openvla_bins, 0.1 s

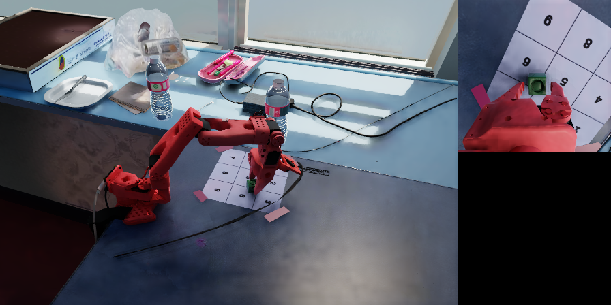R 57 72 705, -17 77 61, -20 -64 75, 33. Camera 529, 1 -76 -65

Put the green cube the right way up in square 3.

128 128 128 128 126 128 17
